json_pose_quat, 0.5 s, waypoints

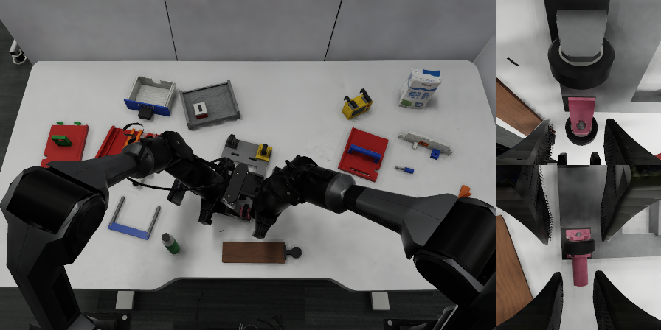R 250 0 62, 9 27 -96, 96 -29 1, 21. L 263 46 50, -17 -57 -80, 96 -28 -1, 36. Camera -14 16 840, 43 1 -90, 2 -100 0
{"right": {"position": [0.250, 0.000, 0.062], "rotation": [0.082, -0.793, -0.592, -0.117], "gripper": 0.021}, "left": {"position": [0.263, 0.046, 0.050], "rotation": [0.185, 0.758, 0.571, -0.253], "gripper": 0.036}}

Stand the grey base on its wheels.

{"right": {"position": [0.214, -0.042, 0.088], "rotation": [0.088, -0.805, -0.562, -0.167], "gripper": 0.022}, "left": {"position": [0.276, 0.075, 0.074], "rotation": [0.106, 0.786, 0.588, -0.161], "gripper": 0.071}}
